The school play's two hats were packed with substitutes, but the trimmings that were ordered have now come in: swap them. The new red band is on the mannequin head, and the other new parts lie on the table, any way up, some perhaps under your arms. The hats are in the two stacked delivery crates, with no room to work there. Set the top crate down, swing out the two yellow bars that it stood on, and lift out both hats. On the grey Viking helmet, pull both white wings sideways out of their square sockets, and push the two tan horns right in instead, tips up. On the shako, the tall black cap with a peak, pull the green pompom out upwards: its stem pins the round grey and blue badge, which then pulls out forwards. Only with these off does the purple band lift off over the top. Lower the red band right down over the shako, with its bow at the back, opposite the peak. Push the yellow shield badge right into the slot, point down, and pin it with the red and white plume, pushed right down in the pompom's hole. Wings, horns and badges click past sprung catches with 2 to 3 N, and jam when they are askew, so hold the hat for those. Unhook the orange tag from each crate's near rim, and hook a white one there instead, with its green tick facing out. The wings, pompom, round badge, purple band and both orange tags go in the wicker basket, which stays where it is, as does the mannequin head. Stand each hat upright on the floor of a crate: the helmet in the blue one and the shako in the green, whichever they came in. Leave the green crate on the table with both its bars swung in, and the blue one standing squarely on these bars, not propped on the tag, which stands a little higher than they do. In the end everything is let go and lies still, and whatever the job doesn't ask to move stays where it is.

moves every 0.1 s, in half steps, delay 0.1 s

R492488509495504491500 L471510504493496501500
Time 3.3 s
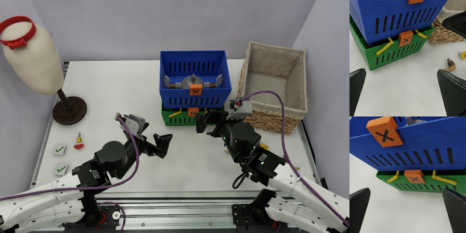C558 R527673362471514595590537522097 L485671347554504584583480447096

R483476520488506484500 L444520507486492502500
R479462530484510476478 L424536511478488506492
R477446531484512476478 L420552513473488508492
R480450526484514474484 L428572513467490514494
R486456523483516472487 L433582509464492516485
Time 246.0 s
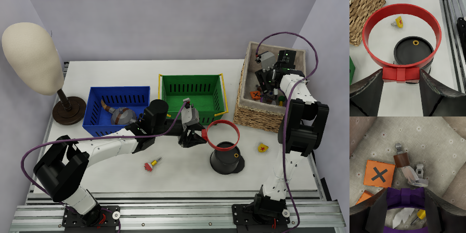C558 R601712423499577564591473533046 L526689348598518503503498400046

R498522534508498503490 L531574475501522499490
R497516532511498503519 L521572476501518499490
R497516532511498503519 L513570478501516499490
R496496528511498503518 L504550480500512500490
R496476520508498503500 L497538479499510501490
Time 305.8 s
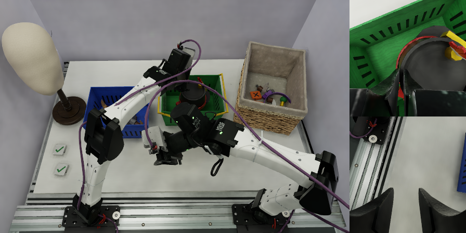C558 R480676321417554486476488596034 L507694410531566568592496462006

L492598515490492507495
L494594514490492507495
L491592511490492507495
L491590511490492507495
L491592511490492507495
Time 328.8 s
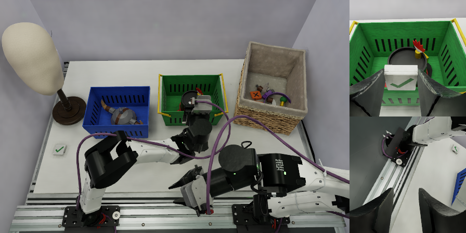C558 R495657288409535477464461585034 L516686382498500600600503502042

L499496501
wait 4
L497506500497500497490
L497514500497500494490
L496522498496500493490
L496528498496500493490
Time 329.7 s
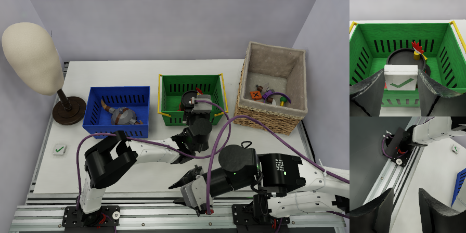C558 R495657288409535477464461585034 L517686383498499600600501502042

L497536497496502496490
L496542496
L496544498
L496546501
L494548503
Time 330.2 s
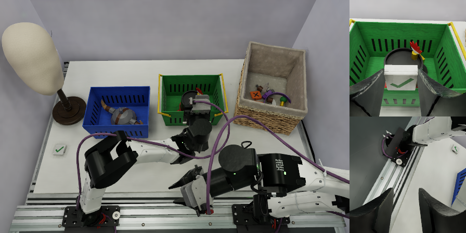C558 R495657288409535477464461585034 L517686382498499600600497502042

L494548503
L494550503
L494550503
L493554501
L493556501
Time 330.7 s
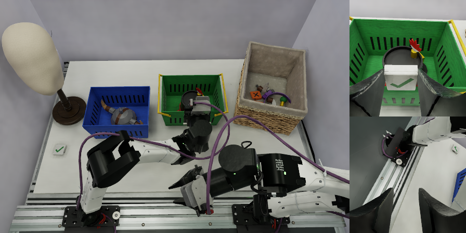C558 R495657288409535477464461585034 L517689383498499600600497502042

L492554500
L494554500
L493554498
L493548498
L492544500
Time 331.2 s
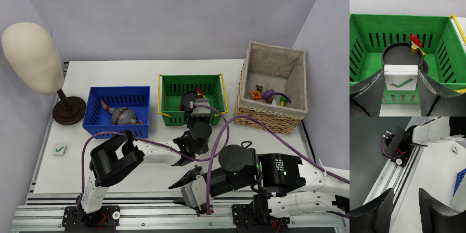C558 R495657288409535477464461585034 L518692383498500600600497502042

L492536500
L493534498
L492534500
L492536500
L493532498
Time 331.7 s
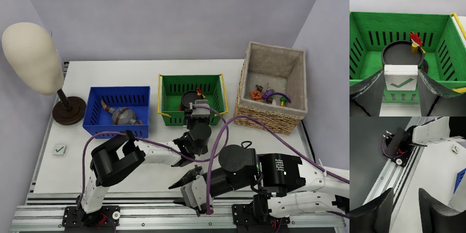C558 R495657288409535477464461585034 L517694383498500600600497502042

L494524500
L497520497
L501510499
hold
hold
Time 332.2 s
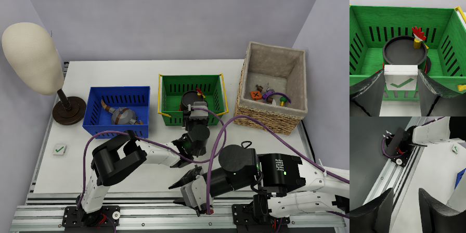C558 R495657288409535477464461585034 L516697383498501600600497502042

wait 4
L501502499499500501520
L500502500499500501520
L500502500499500501519
hold
L494500500
L494500500
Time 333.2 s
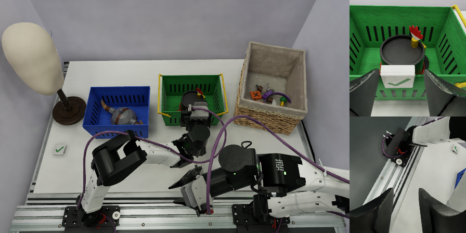C558 R495657288409535477464461585034 L517697383500501600600497500060

L494500500
L496486477
L495472453
L483448418499496499500
L473424389497496494500
L452416393496498487500
L432418416494496478500
L416446439491494478500
